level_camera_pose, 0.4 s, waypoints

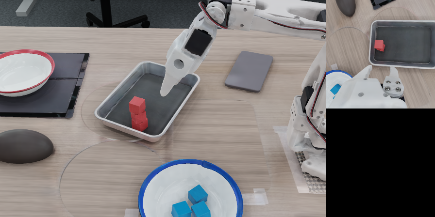R 11 355 459, -40 91 6, 39 10 92, 30. Camera 465, 0 66 75, 100 0 0
R503589365460591506539510592030

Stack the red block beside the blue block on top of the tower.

done
